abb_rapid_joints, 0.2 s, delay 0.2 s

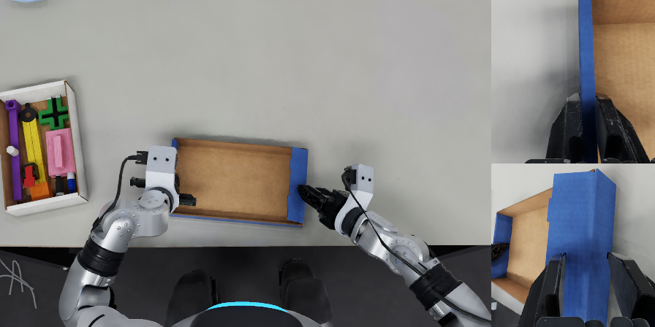R joints -11 -64 34 -21 112 20 -15, 276 -102 45, 58 58 -57, 6 -73 -68, 33. L joints -19 40 -13 -18 -95 64 63, 301 153 18, 59 -3 -81, -6 -100 -1, 9. Camera 60 6 938, 28 1 -96, 3 -100 0
T_ROB_R: MoveAbsJ [-11.4,-63.9,33.7,-21.3,112.2,19.7,-14.5], vmax, fine, tool0;
T_ROB_R: g_MoveTo 33.3;
T_ROB_L: MoveAbsJ [-19.0,40.4,-13.1,-18.1,-95.1,64.4,62.9], vmax, fine, tool0;
T_ROB_L: g_MoveTo 8.6;

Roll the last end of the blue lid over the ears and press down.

T_ROB_R: MoveAbsJ [-7.9,-57.1,29.3,-25.6,109.8,19.6,-25.4], vmax, fine, tool0;
T_ROB_R: g_MoveTo 33.6;
T_ROB_L: MoveAbsJ [-19.0,39.6,-13.6,-18.6,-95.4,64.1,64.4], vmax, fine, tool0;
T_ROB_L: g_MoveTo 0.0;
